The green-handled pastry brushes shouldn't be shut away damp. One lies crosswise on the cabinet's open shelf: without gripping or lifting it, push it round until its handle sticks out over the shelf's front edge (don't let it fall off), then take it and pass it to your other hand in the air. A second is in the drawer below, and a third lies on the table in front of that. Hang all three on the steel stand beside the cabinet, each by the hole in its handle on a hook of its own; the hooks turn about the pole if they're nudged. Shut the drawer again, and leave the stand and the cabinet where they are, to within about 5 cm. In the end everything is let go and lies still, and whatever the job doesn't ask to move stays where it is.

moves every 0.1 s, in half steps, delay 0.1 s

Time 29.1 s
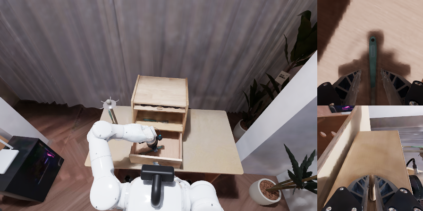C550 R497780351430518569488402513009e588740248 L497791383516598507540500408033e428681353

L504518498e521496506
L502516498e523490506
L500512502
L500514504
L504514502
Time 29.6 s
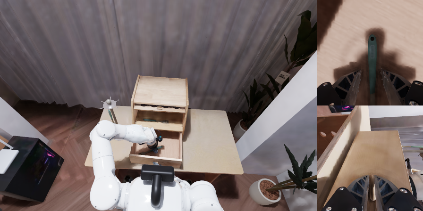C550 R497780351430518569488402513009e588740248 L498795383516598507540500408033e431681354

L502512496500502500468
L500504498500502500468
L500502496500502500482
L500502496500500500489
L500502496500500500489
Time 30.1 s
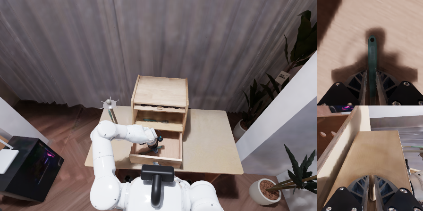C550 R497780351430518569488402513009e588740248 L498796383516598507540500408013e432682354

L500502496498500500489
L500502496
hold
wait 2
L498472500
L500442500
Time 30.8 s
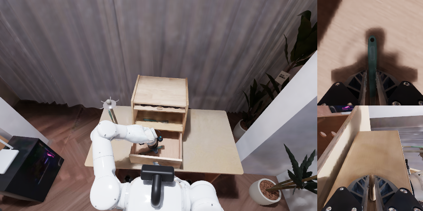C550 R497780351430518569488402513009e588740248 L498796383516598506540499408013e432681354

L505422508
L507444508
L505444508
L504432504e501442488
L509418509e505430484
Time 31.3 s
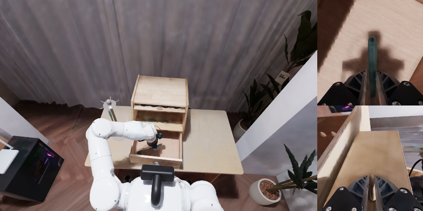C550 R497780351430518569488402513009e588740248 L497782382516599505540498409013e429673352

L503446508
L498448506
L494434502502502498490
L499420508e492438471
L478432506503500490490e469446462
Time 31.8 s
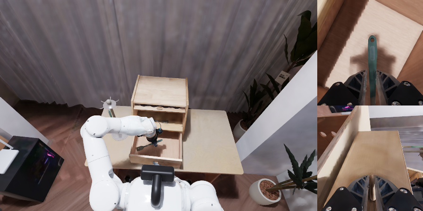C550 R497780351430518569488402513009e588740248 L497768383516598506540499408013e427662348

L454444507505500482490
L448460504505498482490
L450466502505500482490
L444470500504500478490e423502442
L436472503504498476490
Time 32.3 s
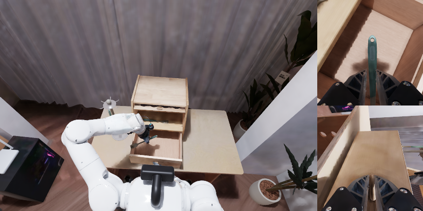C550 R497780351430518569488402513009e588740248 L485755384532594509539495408013e411656336

L458480501503500484490
L458480503503500484490
L446474502504500478490
L434472505504498476490
L458480505505498486490
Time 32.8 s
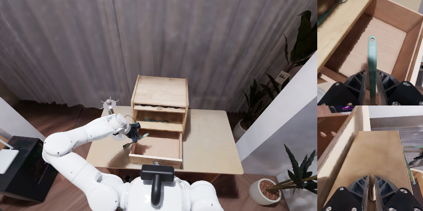C550 R497780351430518569488402513009e588740249 L471750383549586510538489408013e395661321

R502498524 L457478509505498486490e462540453
R504498548 L444472506506500477490e455554441
R505498564 L433470511506496473490
R503498544 L457478509505498484490
R503498544 L455478511505498486490
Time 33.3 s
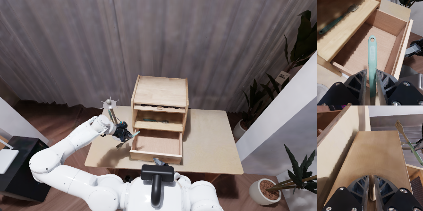C550 R498780359430518569488402513009e586743253 L458745383564576512536485408013e384672307

R504498554 L442472506504498480490
R505498564 L429472509504496476490
R503498542 L455480509505498486490
R503498544 L453480514507494487490
R504498556 L443470510507496481490
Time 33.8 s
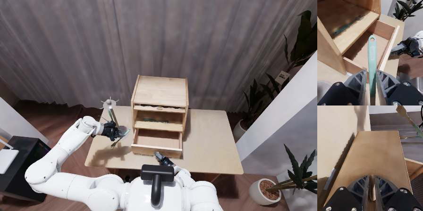C550 R499780370430518569488402513009e584747260 L446741384574566515535481408013e381679300

R505498566 L429470515506494479490
R503498568 L431470517511490481490
R503498572 L429472519511488481490e496526480
R503498564 L439470519511490483490
R503498564 L442472523511486487490
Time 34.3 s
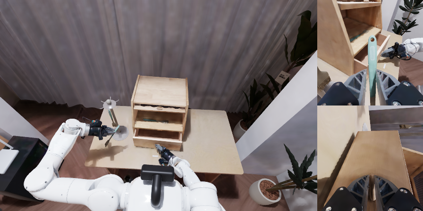C550 R500780386430518569488402513009e580752272 L429734386584549523536481409013e380686294

R503498570 L440470525513484487490
R503498562 L448472522513486489490
R502498548 L446470526515482493490
R501498542 L442464532519476492490
R500498530 L456470527516480495490
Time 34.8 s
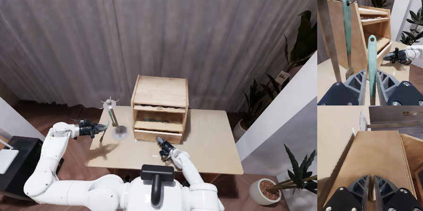C550 R502780401430518569488402513009e577753283 L415728392584537540547487413013e380690291

R500498524 L458470527516480495490e499504486
R498498524 L447462536520474494490e499504484
R498498520 L458478525512480497490
R499498508500500500524 L458474525514480497490
R496498502500500500524 L448466534518474495490
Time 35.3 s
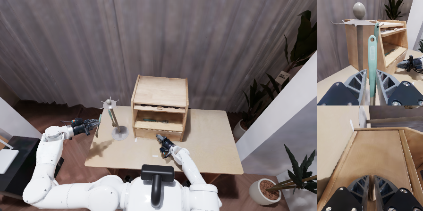C550 R502780406430518569487402513012e575753288 L404722399576527559563495422013e380693286

R496500502500500500517 L460470525514480495490
L483482511508494499490
L494488504
R506494473 L496492502
R514490445 L498492502
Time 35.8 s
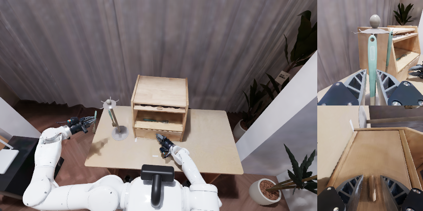C550 R502779405430517570488402512030e576753287 L398719403570521568570499429013e380694285

R512500449 L498492502
R498484470493500486500 L498492502
R487460483488502475500 L498494502
R475436488490502473500 L498496500
R473434492490504471500
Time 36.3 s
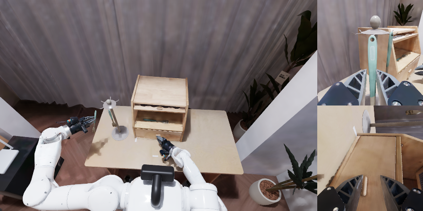C550 R503773398435530570476405519031e579752282 L398718403570521569570499429013e380694285

R470434500490504469500
R466436507492502471500
R467440517492502471500
R468446525490502471500
R467450537490502471507
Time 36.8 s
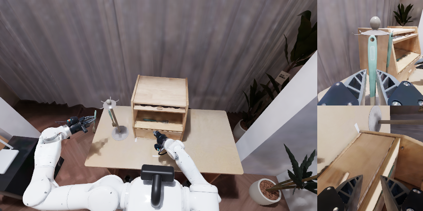C550 R497760400451555568451418531031e574752295 L398718403570521569570499429013e380694285

R467456545490504469507
R470466548492504471500
R471472544492502477500
R479482538492502481500
R488490521497500488500
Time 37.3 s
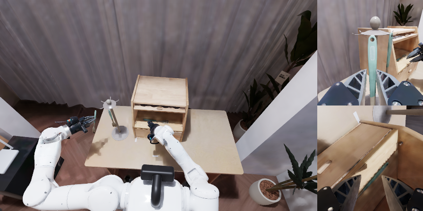C550 R491751411469571564435436540037e561745319 L398718403570521569570499429013e380694285

R491494515497500490500e497472534
R493498517495500488500e497468538
R494492521497500488500
R493498515495500490500
R493498511495500492500
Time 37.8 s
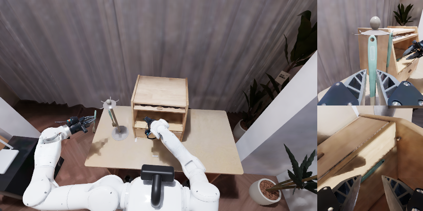C550 R489748416476575562430442542037e557738328 L398718403570521569570499429013e380694285

R495498510497500492500e500474526
R493498509497500492500e504470528
R499498512497500490500
R501502508497500492500
R498502500
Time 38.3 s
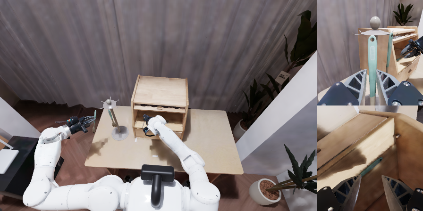C550 R488747419481577560427447544037e556733333 L398718403570521569570499429013e380694285

R498504496e504494506
R498504498e506494504
R502504500
R502506500
R502504498
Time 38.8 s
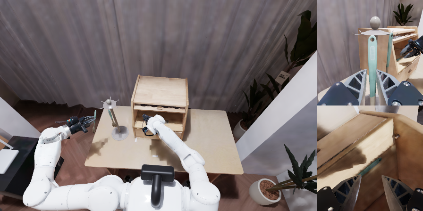C550 R487747419481578560427448544037e556731334 L398718403570521569570499429013e380695285

hold
hold
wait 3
R487520515500500500463 L516490505500494498490
R472542530500500500463 L531482510498490498490
R479532520500500500477 L528484504
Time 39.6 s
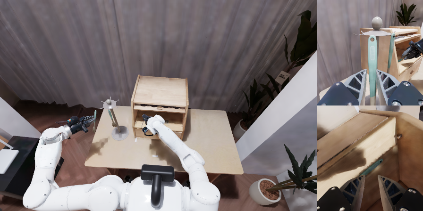C550 R486750421481578560426448544013e555731335 L399717404567521571573498432013e380696284

R484522521 L519494507
R484520531e489480515 L513504513
R488518527e493480517 L515506511
R498508526 L508504503
R498504526 L504502500
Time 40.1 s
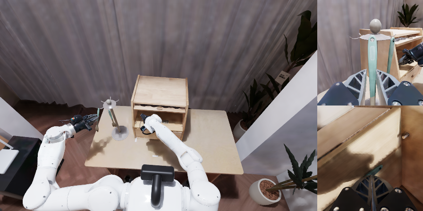C550 R483756427482578560426449544000e552729337 L403716406567521572574498432013e380696283

R498502524
R498500520
R499500516
R499504510
R497508508
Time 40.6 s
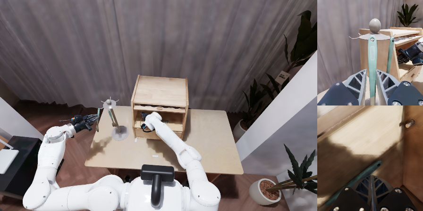C550 R483757432482578560426449544000e550726338 L403716406567521572573498432013e380696283

R497510508
R496508506e502492506
R496502502e504492506
R502500502
hold
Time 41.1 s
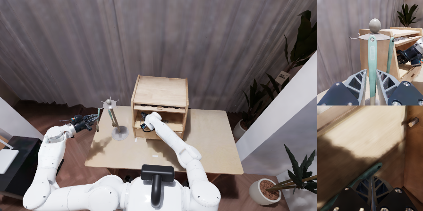C550 R482759433481578560426448544000e550725339 L403716406567521572573498432013e380696283

hold
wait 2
L498502504
L497502508
L493502511
L491502513
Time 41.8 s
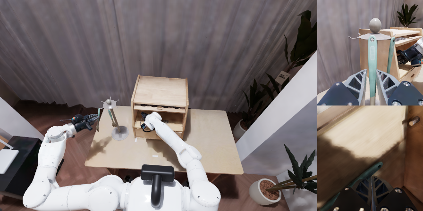C550 R483759434481578560426448544000e550725339 L404716406567521571573498432013e380695284

L492500507
L494500502
hold
hold
hold
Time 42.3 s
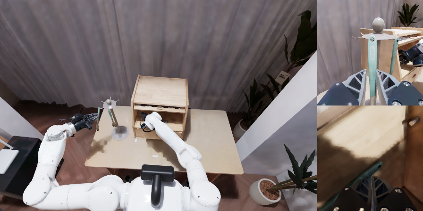C550 R483759434481578560426448544000e551726339 L403716408567521571573498432013e380694286

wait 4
R497498488 L506500496
R496496474 L510500493
R493498466 L514500493
R495500464 L514500495
R497502462 L512502501
R497502462 L511504507
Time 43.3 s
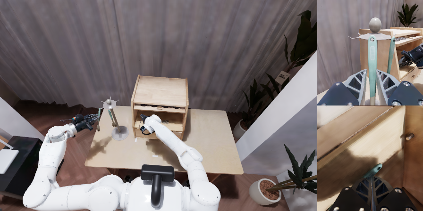C550 R482758427481578560427448544000e553728337 L404717407567521572573498432013e380695284

R498502478 L508504503
R498500480e514498501 L508506503
R502500478e518496501 L508508505
R502498478 L508508503
R501498488 L504506502
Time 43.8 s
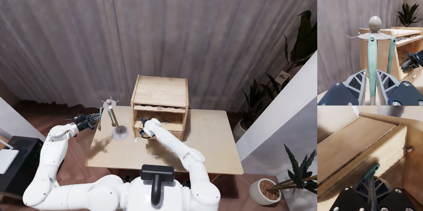C550 R482759421481578560427448544000e556730336 L406717408567521572573498432013e380694285

R499500488 L504504502
R501502486 L506504504
R501502484e514494503 L506504504
R503502484e516490505 L506504502
R503498486 L506504502
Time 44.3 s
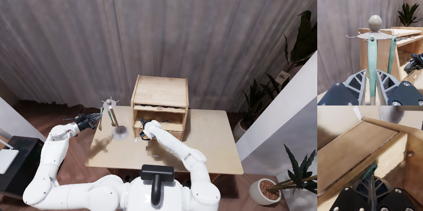C550 R482759417481578560427448544000e558730335 L407718409567521572574498432013e380694286

R501498492 L504504502
L504504500
L502504500
L502504500
L502504500
hold
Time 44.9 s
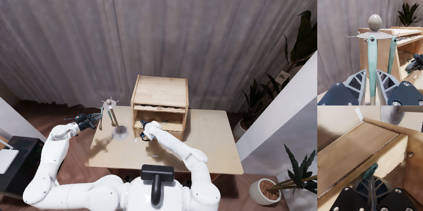C550 R482759416481578560426448544000e560729335 L407718409567521572573498432013e380693286

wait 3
L489498491
L479496484500502500490
L481496487
L480494496502504500490
L480494498502510500490
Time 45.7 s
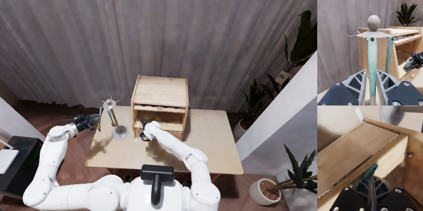C550 R482759416481578560426448544000e560729335 L405718407568521570572498430013e380694286

L476496500500508502490
L478498500500506502490
L484498499
L490502507498502502490
L495502510500504502490
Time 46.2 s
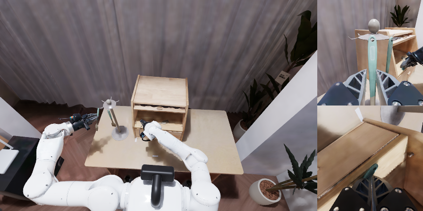C550 R482759416481578560426448544000e560729335 L402716407573520566567499426013e380689291

L497500512500506502490
L494504506
L494504502
L494502500
L496502500
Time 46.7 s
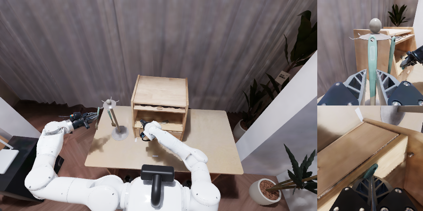C550 R482759416481578560426448544000e560729335 L402716409575521563565500424013e380685296

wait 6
L504500502
L506502506
L511504507
L513506507
L513508507
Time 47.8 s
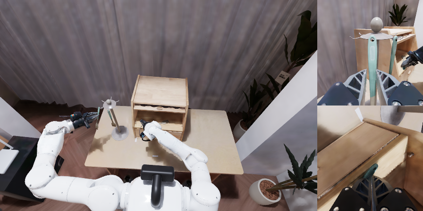C550 R482759416481578560426448544000e560729335 L402717410574521564565500424013e380685296

L512508505
L512508505
L513504507
L510502503
L506500500
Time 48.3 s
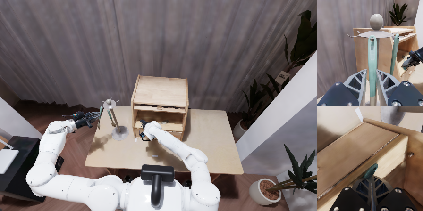C550 R482759416481578560426448544000e560729335 L405718411574521564565500424013e380684298

L502500500
hold
hold
R503500484 L510500495504488496490
R508500469 L519500489506476494490
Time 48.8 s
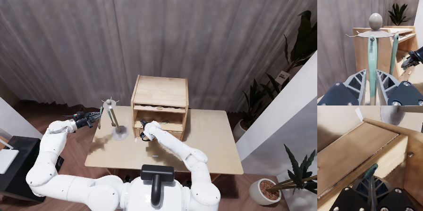C550 R482759415481578560426448544000e560729335 L405719411573521565567500425013e381685296

R511500465 L531498482507474491490
R512500467 L535496481509474491490
R512500469e530490500 L535496483510474493490
R514500471e532484504 L533498485508472493490
R511488485 L535498487508474493490
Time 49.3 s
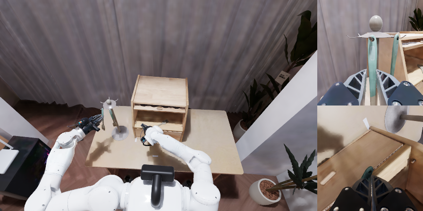C550 R485759407481578560427448544000e566730333 L410719409553511584584500446013e382702276

R505478492 L535498487510474495490e513516457
R500472494504502506500 L535498489510474495490e510508467
R500472494509504511500e524484504 L535502489508474495490
R502484478517506519500e545500483 L534502493510474497490
R509494465524508524500 L536502495510474497490
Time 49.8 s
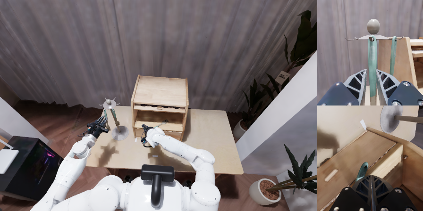C550 R485754404479576562430444544000e570728334 L415719407531503595595499469013e385707267

R506508453522508528500 L536500499510474497490
R508510453520508529500 L536500501510474497490
R508508451520508529500 L536500503510474497490e480476560
R508508451522510526500 L537500505510474499490e476458586
R506510453522510526500 L526500504504488500490
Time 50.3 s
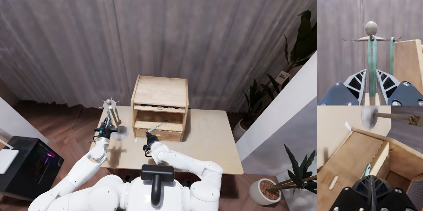C550 R488752394468549581453418532000e581738318 L421719407500493600600499500013e383706274

R505512456520508529500 L516500501
R506518469520508529532 L504498500500500500523
R505524484520508527532e489544411 L502498500500500500523
R506530494520510527523e475548408 L502498500502500500517
R504528498520512529505
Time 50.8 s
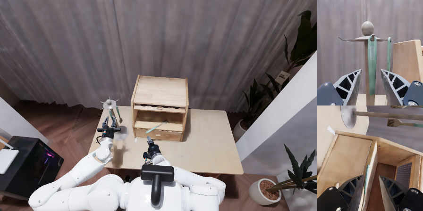C550 R488754387465521591479403514029e583747299 L424719408498492600600499502032e382704280

R504528498518512527500 L500504476
R502526500520510527500 L500508454
R502520500511506515500e460522447 L512526441492514503500
R502514500e475514464 L522534440488528505500
R504502502 L509526459492518505500
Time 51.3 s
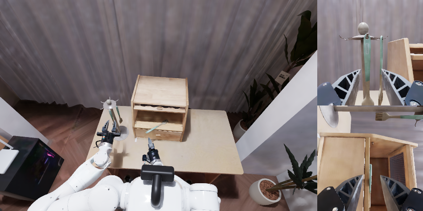C550 R489759386470500595499400500031e575754284 L427722399506494600600500494033e384705269

L511526461492518505500
L522530450490530505500
L509526463492518503500
Re489504485 L506524469488516505500e504472478
Re487506481 L519526462485526507500e502466478
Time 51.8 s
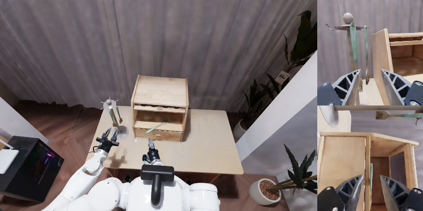C550 R489759387470500595500400500031e574754283 L431729388526502596596503474033e388702255

L508522473490516507500
L507518481488516507500
L516520479483522507500
L507514485486514505500
L507512489486512507500
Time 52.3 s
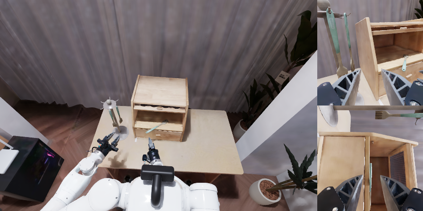C550 R489759387470500595500400500031e573755281 L436734381544516588589503455033e388696252

L511512491483514507500
Re491504487 L510508493485514507500
Re489504487 L504504498492508505500
L504506498492506505500
L508510493488510505500
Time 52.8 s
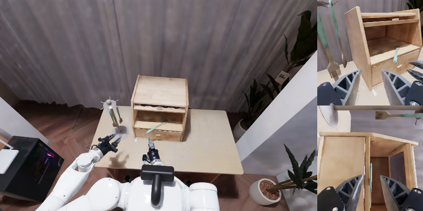C550 R489759387470500595500400500031e571755279 L439736379552529581584502445033e387694253

L510508493488512505500
L508510495488512505500
L504506498492508505500
hold
hold
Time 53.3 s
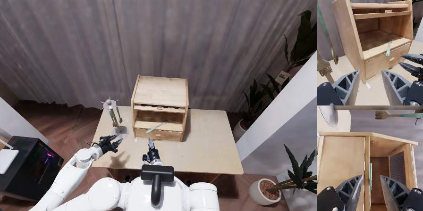C550 R489759387470500595500400500031e571755279 L441737378558538573578500438033e386693256

hold
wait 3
R494500529
R492500553
R494494557
R498496530
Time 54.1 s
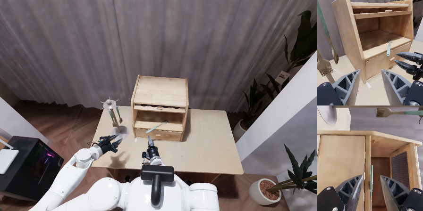C550 R488759393470500595500400500031e569756282 L441737378557538573578500438033e386693256

R496498524
R494500527
R494496529
R496498522
R495500518
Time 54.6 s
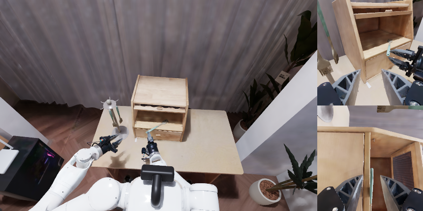C550 R486759399470500595500400500031e566756287 L441737378557538573578500438033e386693256

R497500516
R497498514
R495498514
R495498516
R497498512
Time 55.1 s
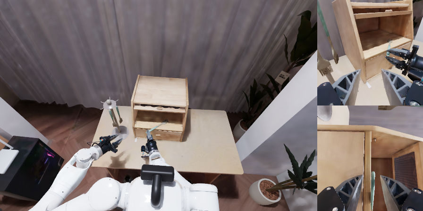C550 R485759403470501595499400501031e564756290 L441737378557538573578500438033e386693256

R500496506500500502468
R500496502500500502468
R500496502502500500482
R500498500502500500495
R500498500500500500494
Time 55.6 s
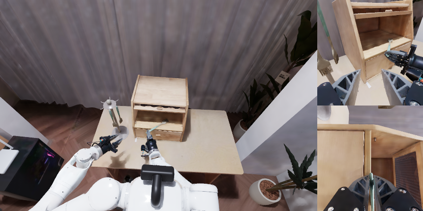C550 R485759404470500595500400500007e563756291 L441737378557538573578500438033e386693256

R500498500500500500494
hold
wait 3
R505482482498500502494
R509466461498500504494
R516466445497500508494
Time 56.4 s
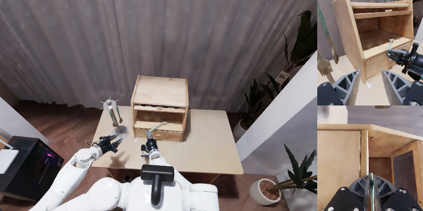C550 R486756402470500596501400501007e565756289 L441737378557538573578500438033e386693256

R521474438493498509494
R525476434493498509494
R517484457494500506494
R515488457493498509494
R522480444491498513494
